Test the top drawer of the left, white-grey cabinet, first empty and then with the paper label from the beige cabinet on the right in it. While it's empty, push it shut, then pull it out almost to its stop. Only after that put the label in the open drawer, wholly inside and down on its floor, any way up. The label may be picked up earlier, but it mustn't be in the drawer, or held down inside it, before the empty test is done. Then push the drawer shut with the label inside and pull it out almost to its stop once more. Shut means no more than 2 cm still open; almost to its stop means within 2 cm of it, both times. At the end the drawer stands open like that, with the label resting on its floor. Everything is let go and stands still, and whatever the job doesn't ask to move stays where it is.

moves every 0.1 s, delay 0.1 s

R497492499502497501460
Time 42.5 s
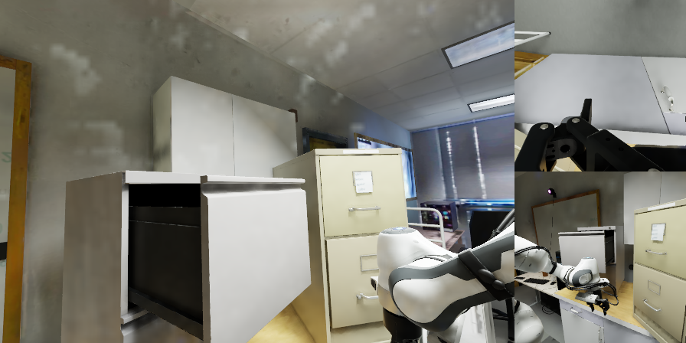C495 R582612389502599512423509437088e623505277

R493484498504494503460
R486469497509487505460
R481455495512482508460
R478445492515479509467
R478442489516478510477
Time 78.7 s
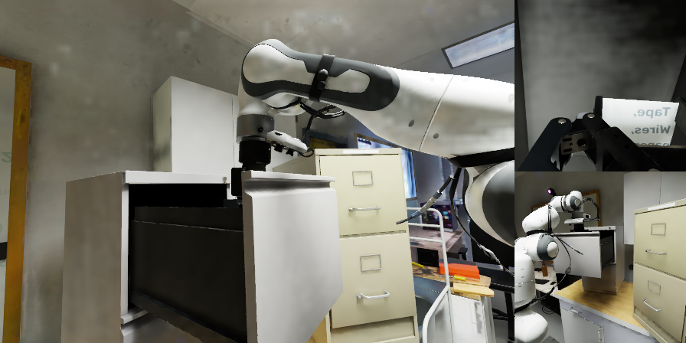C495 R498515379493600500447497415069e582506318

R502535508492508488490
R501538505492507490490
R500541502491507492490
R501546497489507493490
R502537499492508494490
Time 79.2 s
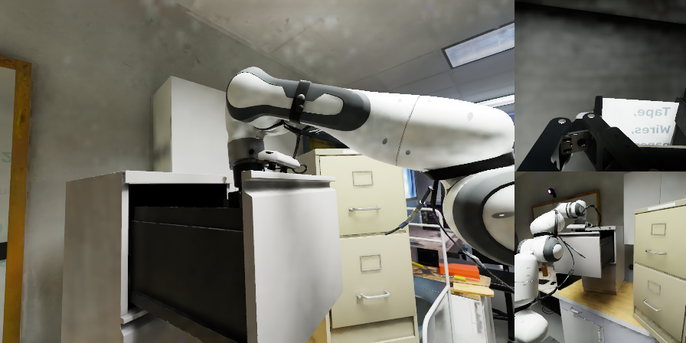C495 R499528376507599486448492415069e577508322

R503539499491508496490
R504541497491508497490
R503536499493508498490
R503536501494508500490
R503533501495507501490
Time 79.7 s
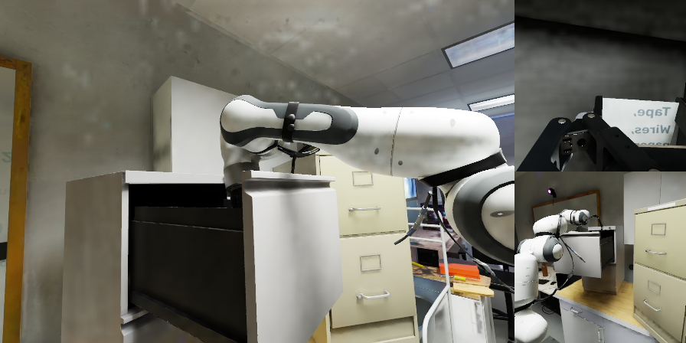C495 R499540370512595472447482417069e578508322

R503528503497507501490
R504526504498507501490
R503523506499506501490
R502521507499506502490
R502519509500506502490
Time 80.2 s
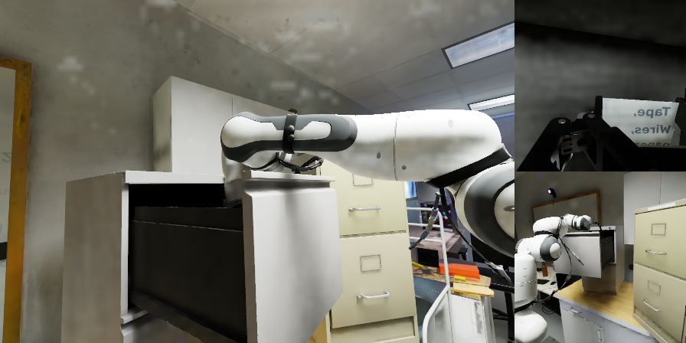C495 R500548366512593464447476419069e581507321

R502518510500506502490
R502517511500506501490
R501516511500506501490
R500515511501506501490
R500514512501506501490
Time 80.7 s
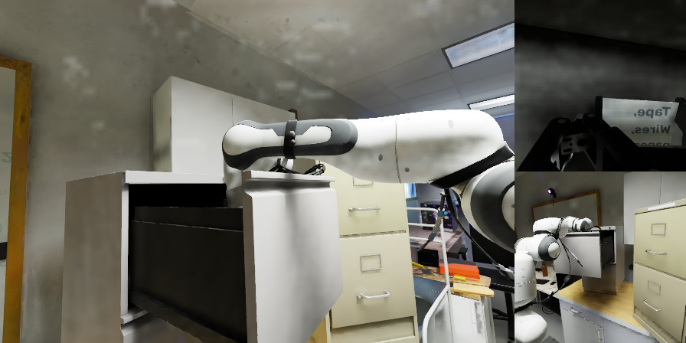C495 R500552364511591461447472420069e582506320

R500512513502506501490
R500510514502507501490
R500508514503507501490
R500507515503507501519
R500507515503506501519
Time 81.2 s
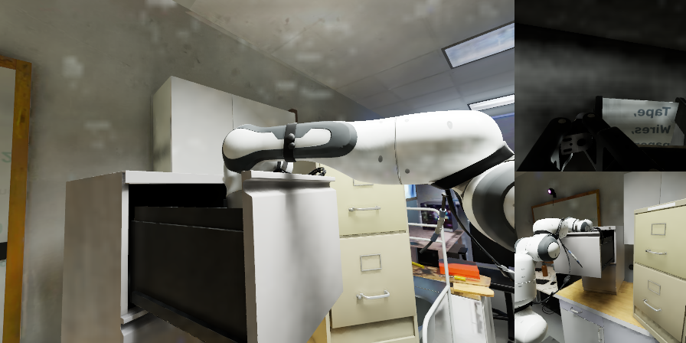C495 R500553364511591460447471420069e582506319

R500507515503506501519
R500508515503506501512
R500508515503507501500
R500508515503507501500
R500508515503506501500
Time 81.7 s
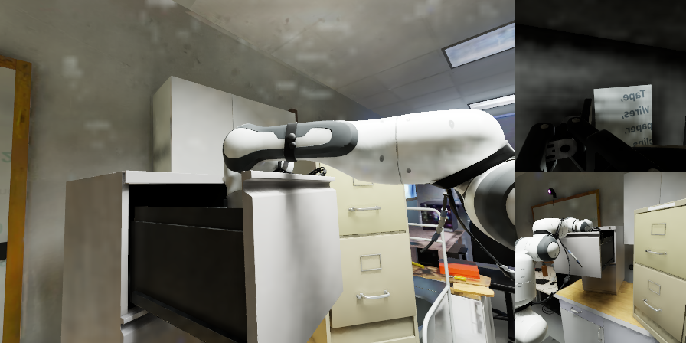C495 R500553364511591460447471420088e583506319

R500507515503506501500
R499507515503506501500
R499507515503506501500
R499508515503506501500
R499508515503507501500
R499508515503507500500
R499508515503507500500
R499507515503507500500
R499507515503507500500
R499507515503507500500
R499507515503507500500
R499507515503507500500
R500507513502506500500
R500505509502504500500
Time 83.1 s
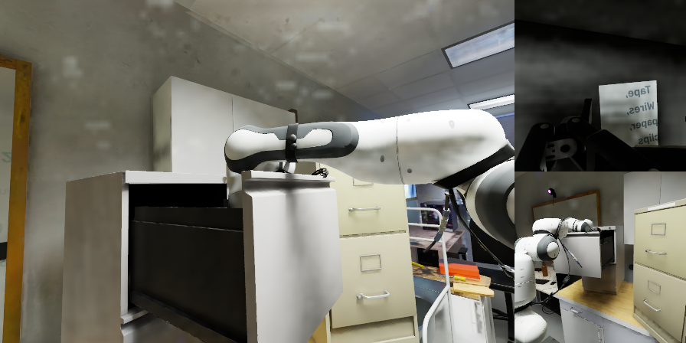C495 R500554366509591461446471421088e583505319

R500503504501503499500
R499501502
hold
hold
R498490507504502500500
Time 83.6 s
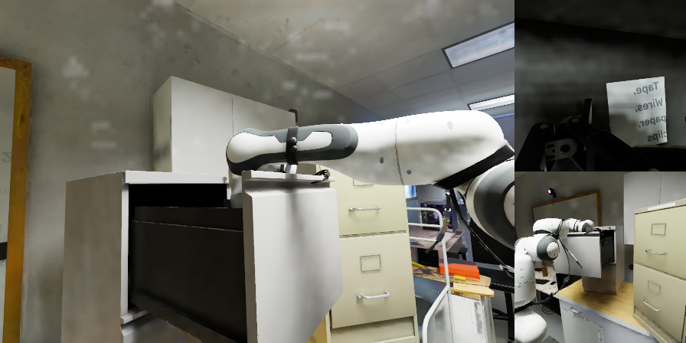C495 R500555367508592461444472422088e583505319

R497480514507502501500
R495459525513502502500
R494442535519503503500
R492429539522503505466
R491424538523503506466
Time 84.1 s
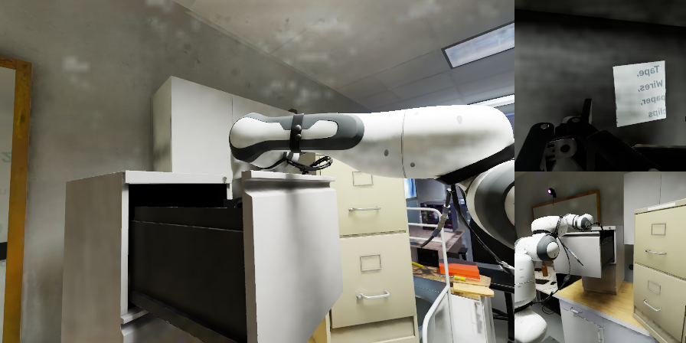C495 R499544374503596472443479421086e583505319

R491425533523503508469
R490428530522503510478
R493433523522501512487
R496437518522498514500
R504442510523494514480
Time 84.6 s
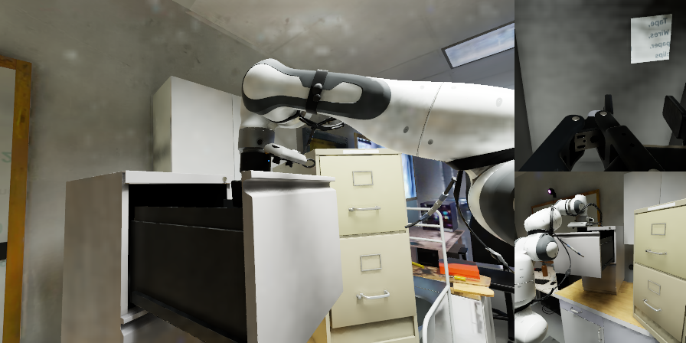C495 R497517384488599501442494419053e584505317

R511446503523490513480
R520453497523487511483
R525459493522485509492
R529464490522483508500
R530468488522482508500
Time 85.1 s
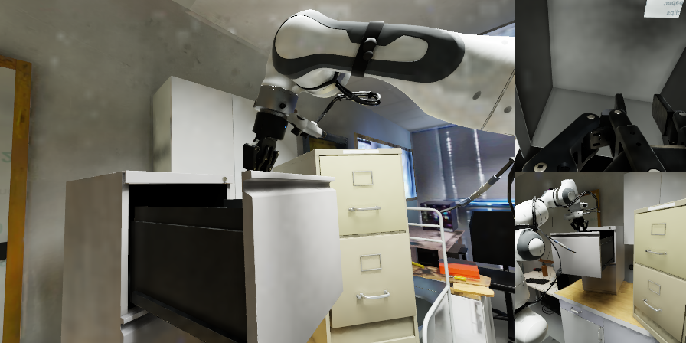C495 R499494385467591525452507413033e596501305

R530473486522482507500
R529477483521481507500
R528482481522481506500
R528485481522481506500
R527490480523482505500
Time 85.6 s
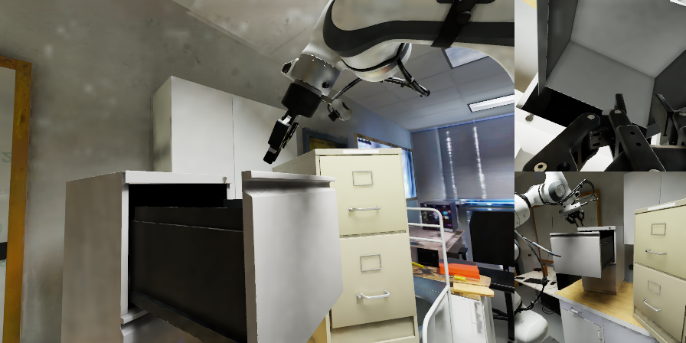C495 R510480380452577541468528410033e613501288

R527494479524482504500
R527499478525483503500
R527502478525483502500
R527506478526484501500
R528508479527485500500
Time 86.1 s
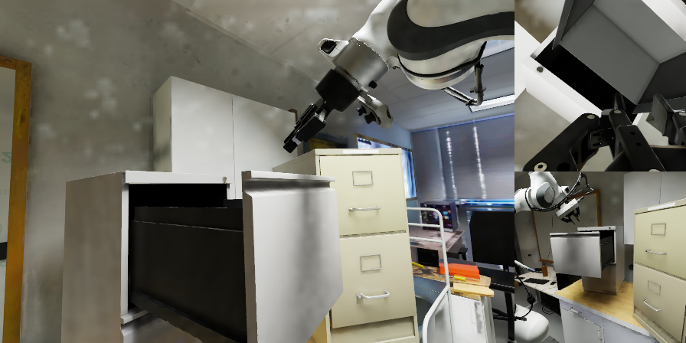C495 R520475373438559551482553417033e631508275

R527511480528486499500
R525513480529487499500
R522516482529488499500
R520518483530489499500
R517520486530490498500
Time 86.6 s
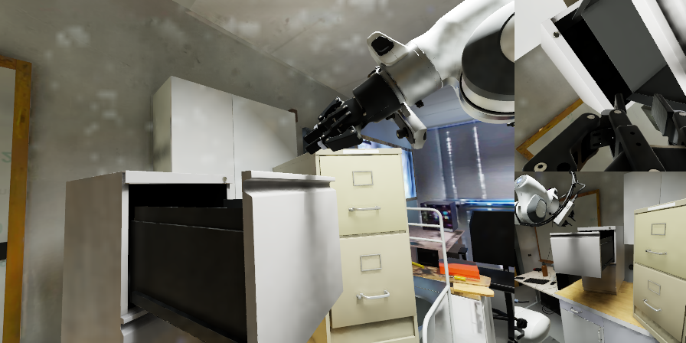C495 R529476366429540558491577436033e648521266

R515521487530490498500
R512522489530491498500
R509523490531492498500
R506523492529493497500
R504521493526494497500
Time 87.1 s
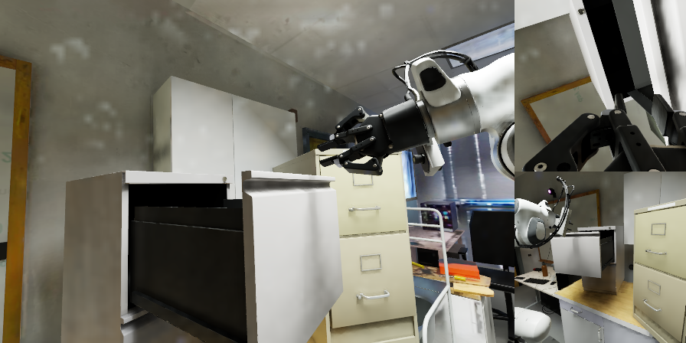C495 R534483363423518561496594466033e660534263

R502515495519495497500
R501511496516496497500
R500507497514497497500
R499505499513498498500
R498505500512498498500
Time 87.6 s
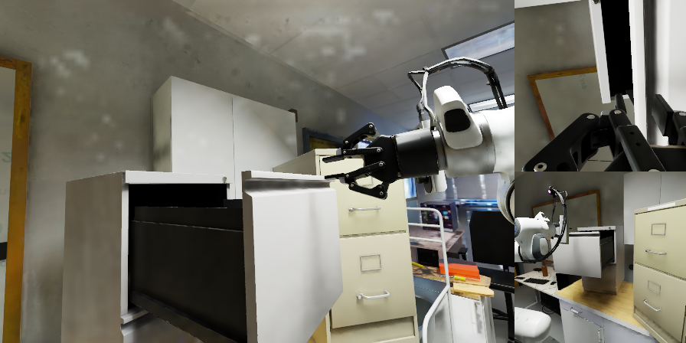C495 R535489361420507560497599485033e665540263

R498505500512498497500
R498504500511499497500
R498503500510499497500
R498501500508499498500
R499500501506499498500
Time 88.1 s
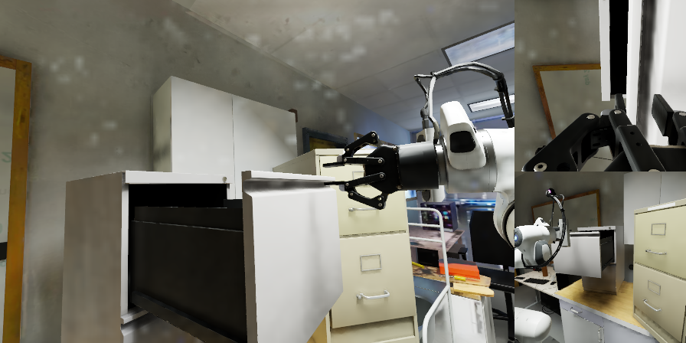C495 R535492361420501560497600495033e666542263

R499498501505499497500
R499497501505500497500
R499496500504500497500
R499496500504499497500
R499497501504499497500
R498497501504499497500
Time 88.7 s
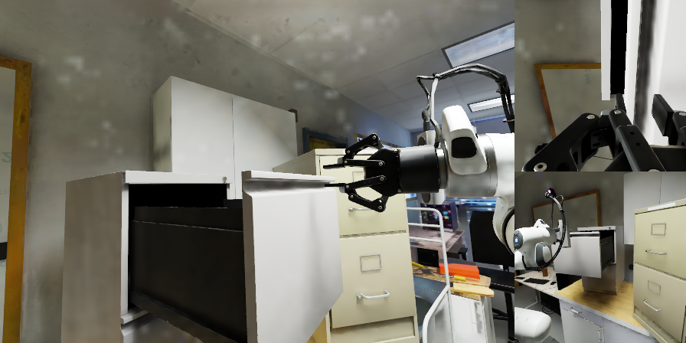C495 R535492361420500559498600497033e666542263

R498497501503499497500
R498497500503500498500
R498497500503500498500
R498497500503500498500
R498496500503500498500
R498496500503500498500
R498496501503500498500
R498496501503500498500
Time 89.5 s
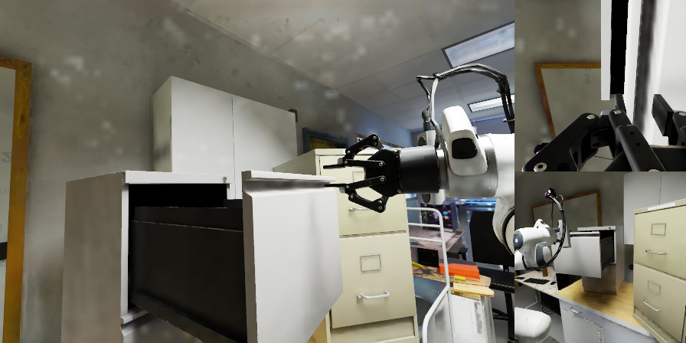C495 R535492361420500559498600498033e666542263

R495497503503500498500
R492497505503500498500
R488497508502500498500
R484498511502500498500
R481498514502500497500
R480497516502500497500
R479495517502500498500
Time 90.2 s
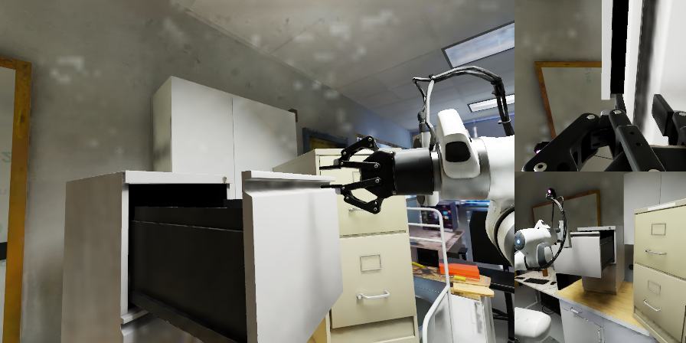C495 R532493362419499559498600499033e665539264

R480493518
R479492518
R479492518502501497500
R479491518502501497500
R479491518
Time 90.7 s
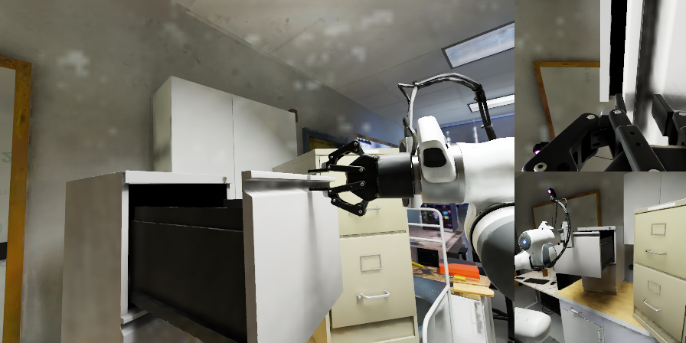C495 R528494365419499559498600499033e662533267

R477494519
R474498521
R469499525501501497500
R464500529501501497500
R458500533500501497467
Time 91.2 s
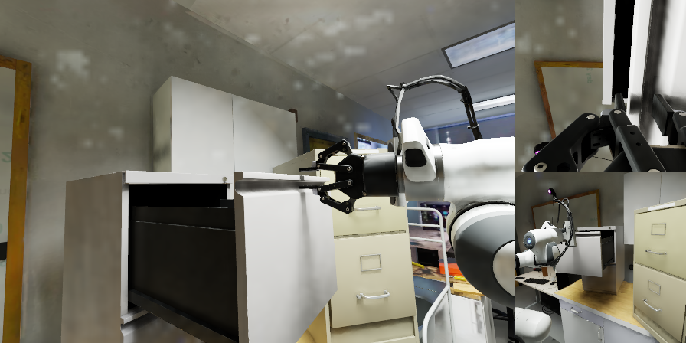C495 R523493369419498558497600500033e657527270

R452500537500501497467
R447499540500501497470
R444498543500501497479
R448499540499501497485
R447499540499501497485
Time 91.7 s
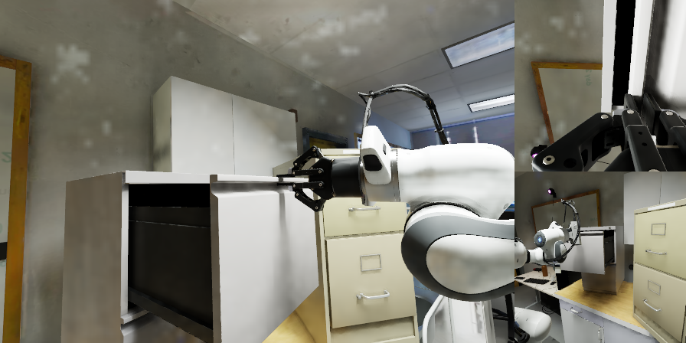C495 R512493377419498558498600501015e646515277

R446500540499501498485
R445500540
R443500541
R442500542
R441500542
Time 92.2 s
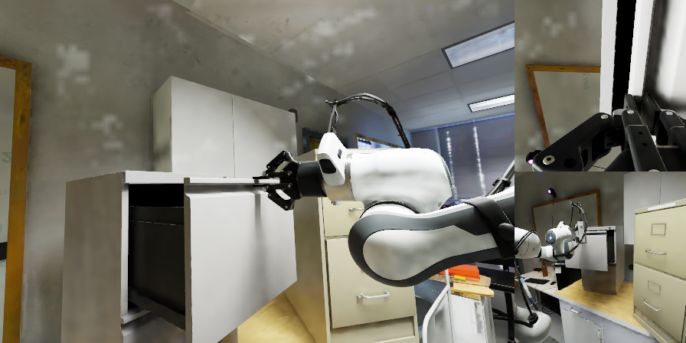C495 R499493387419498559499600501015e631506286

R440500542
R440500542
R440500542
R440500541
R439500541
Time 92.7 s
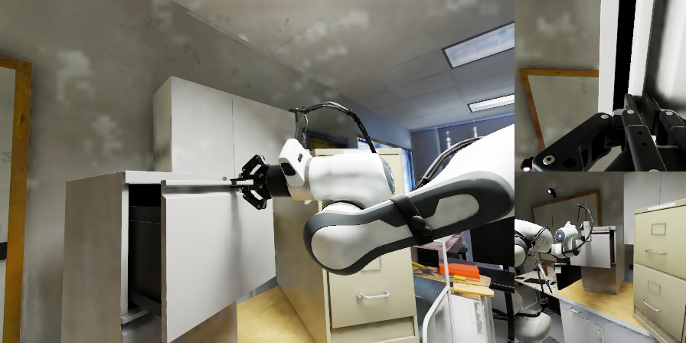C495 R484493399419499559499600500015e616501297

R440500540
R439500540
R441500538
R449500532
R453500529
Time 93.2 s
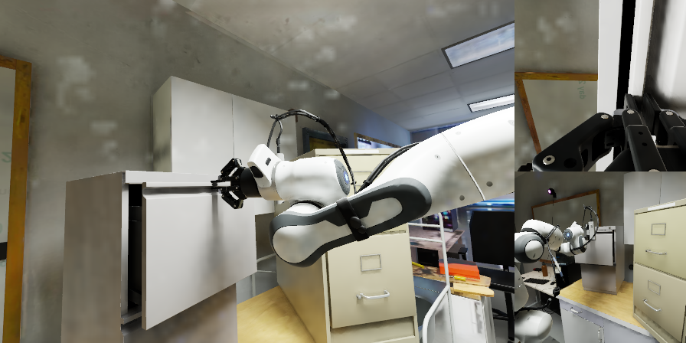C495 R469493410419500559499600500014e601500307

R458501525
R462501522
R469501517
R471501515
R473501514
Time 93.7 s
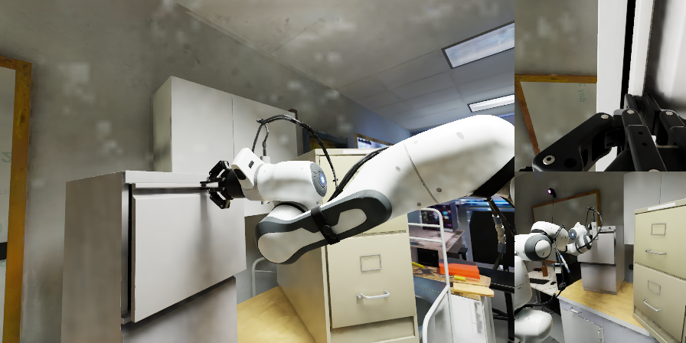C495 R461493416419499559499600500015e591502313

R474501513
R475501512
R475501512
R476501511
R477501510
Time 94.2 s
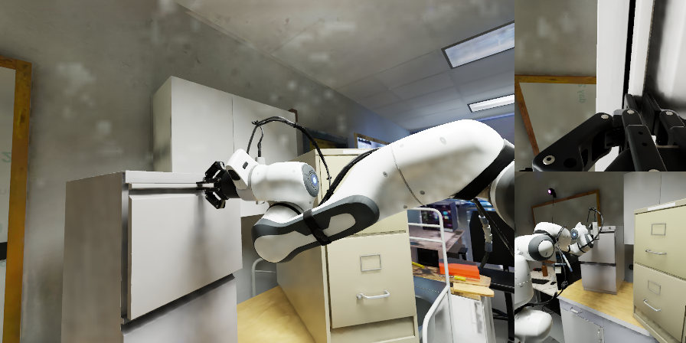C495 R458493419419499559499600500015e588503315

R478501509
R479501509
R481501507
R482501506
R484501505
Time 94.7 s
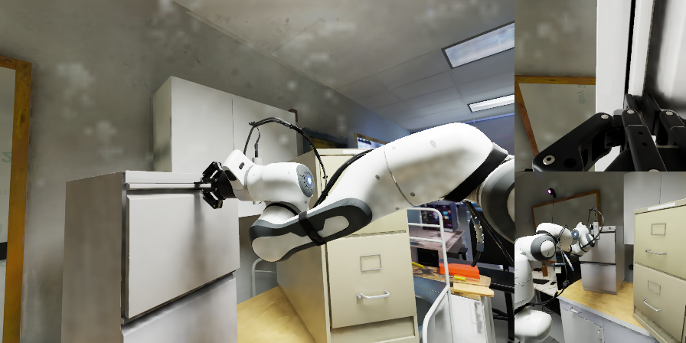C495 R456493420419499559499600500015e585504317

R484501505
R485501504
R485501504
R485501504
R485501504
R485501504
R486501504
R488501502
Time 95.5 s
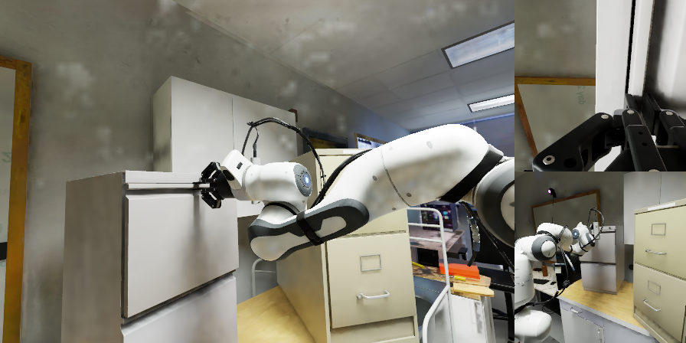C495 R454493422419499559499600500014e584505318

R491501500
R494501498
R495501497
R496501496
R496501496
R496501496
R496501496
R496501496
R496501497
R496501497
R496501497
R496501497
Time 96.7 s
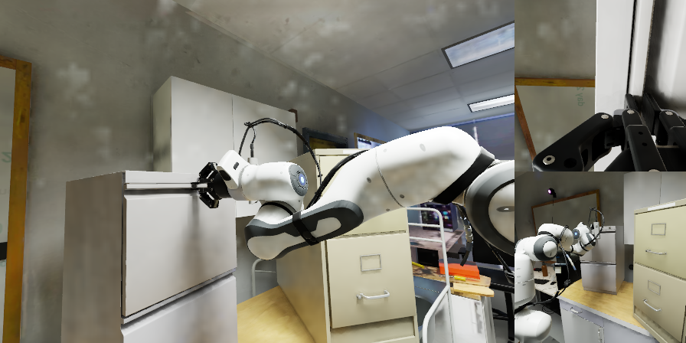C495 R453493423420500560499600500014e583505319

R502501494
R507501491
R518501484
R528501476
R544501465
R558501455
R572501445
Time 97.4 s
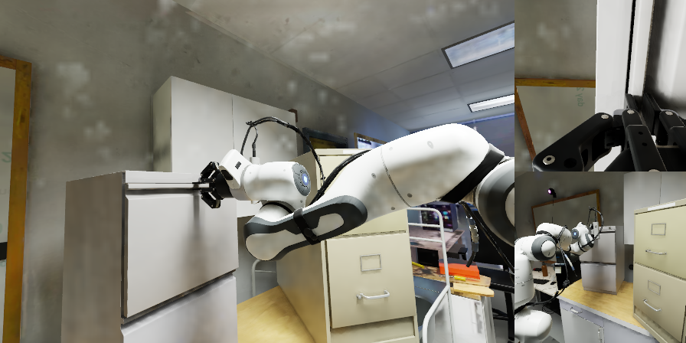C495 R456493421420500560500600500014e586504316

R582501438
R589501434
R593501432
R594501432
R594501433
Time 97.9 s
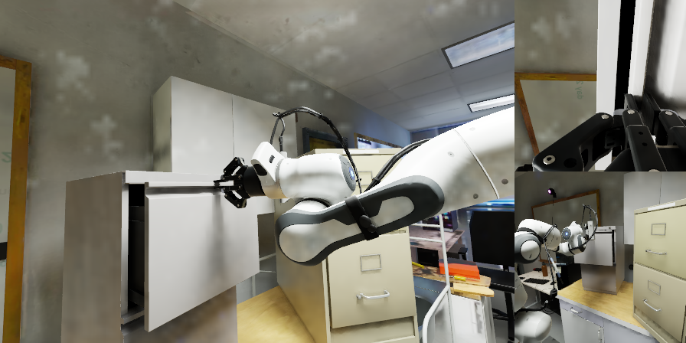C495 R475493405420501559501600499014e607501302

R594501434
R593501435
R593501436
R593500437
R587500442
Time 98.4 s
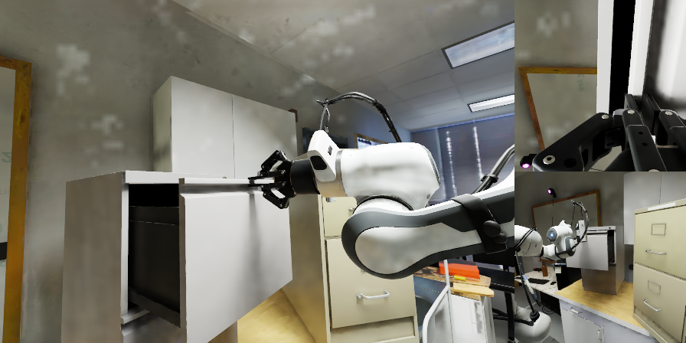C495 R500493387419502559501600498014e633507285

R581500447
R570500455502500502490
R562500462502499503490
R551500470502499503490
R543500475503499503490
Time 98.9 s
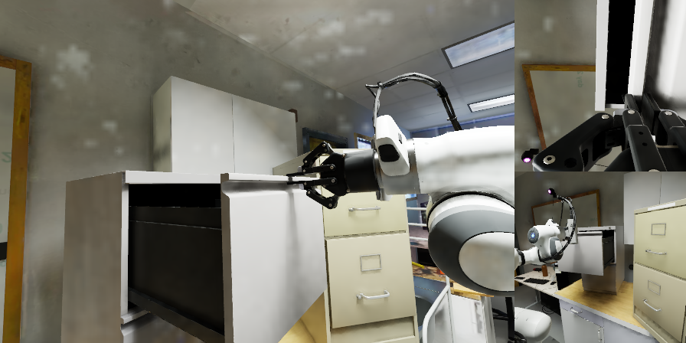C495 R520493371420503560502600498014e654523271

R535500481502499503490
R530500486502499503490
R525500490502498503490
R521500492502498503490
R518500494502498503515
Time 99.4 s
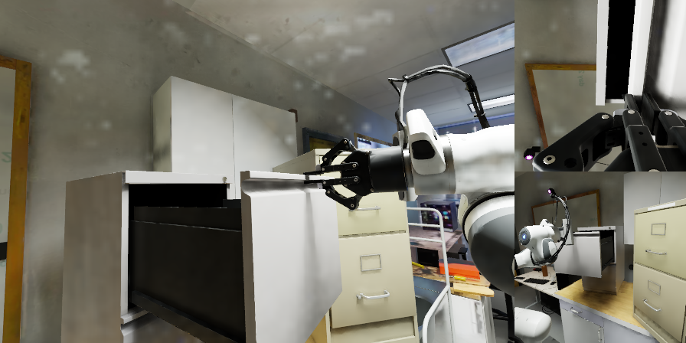C495 R526493366420503560502600498014e661531267

R517500496502498503515
R516500496502498502515
R513502497502498502507
R508506497
R506509498
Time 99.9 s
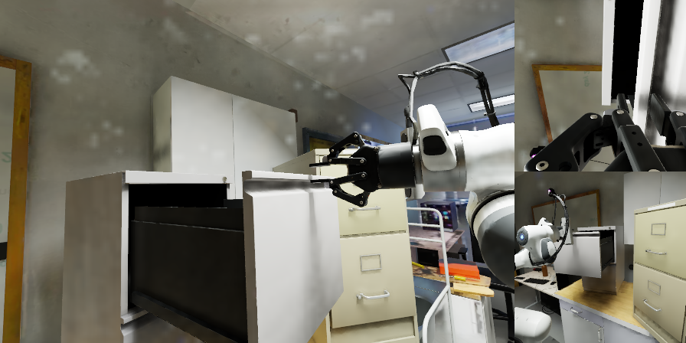C495 R529490365420500560499600499029e662534266

R505510498
R505510498
R505509498
R505510498
R505509498
R510510495501498500504
R515509491
R523510485
R530511480
R533513476
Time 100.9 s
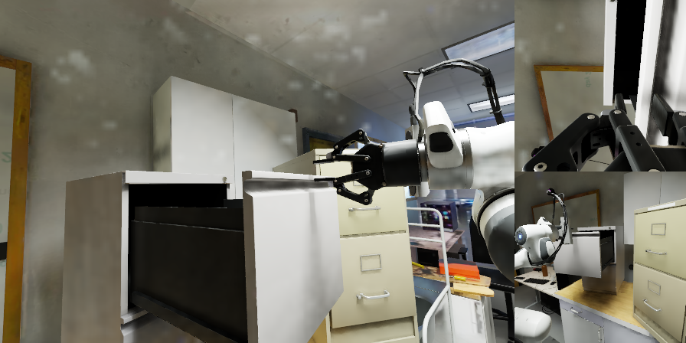C495 R532489364421500561499600499033e664537266

R535515474501497499500
R531516475501497499540e532558503
R527517477501497499540
R521517481500496500540
R516517485499496500540
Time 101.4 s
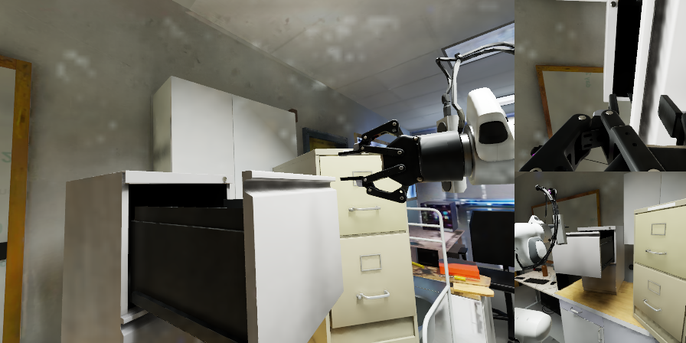C495 R542488357421500562500600501049e671549264

R509517490499496501534
R505517494499496500525
R502517496499497500517
R500517497499497500508
R500516497500497500500
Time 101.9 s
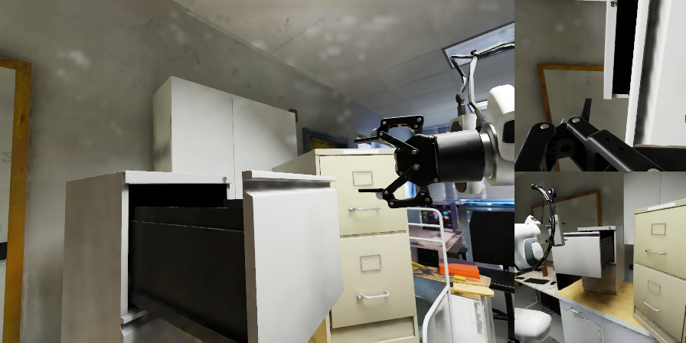C495 R545489355421500561500600501087e673555264

R500515497500497500500
R501515497499497500500
R501514497499497500500
R501514497499497500500
R501514497499497501500
R501514497499497501500
R501514497499497501500
R501514497499497501500
R501514497499497501500
R501512496500497501500
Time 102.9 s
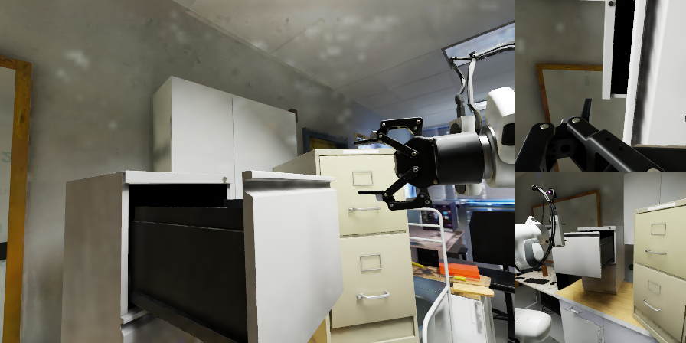C495 R545490355421500561500600500087e674556264

R501508496
R500504497
hold
hold
hold
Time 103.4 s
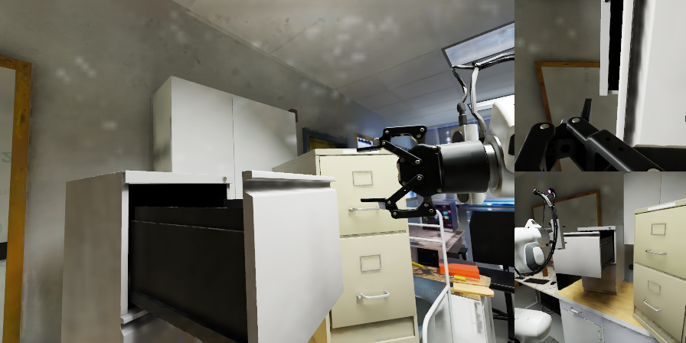C495 R545493354420500560499600499087e675559265

hold
hold
hold
hold
hold
hold
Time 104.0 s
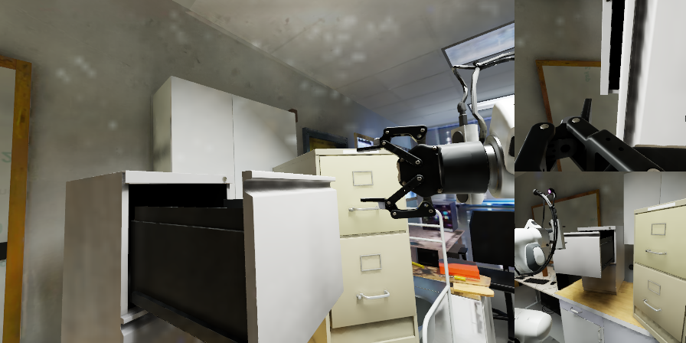C495 R545493354420499559499600500087e675559265

hold
hold
hold
hold
hold
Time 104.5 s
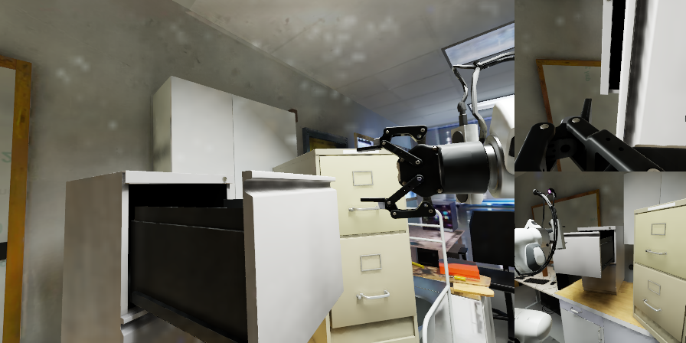C495 R545493354419499559499600501087e675559265

hold
hold
hold
hold
hold
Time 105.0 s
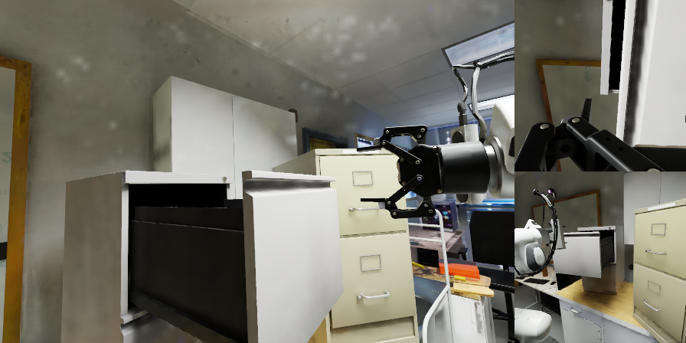C495 R545493354419499559499600501087e675559265

hold
hold
hold
hold
hold
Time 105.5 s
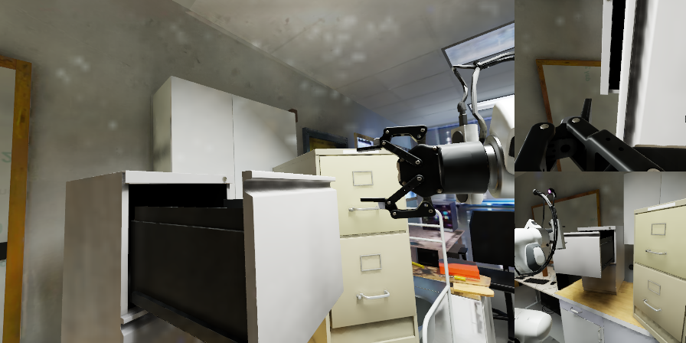C495 R545493354419499559499600501087e675559265

done
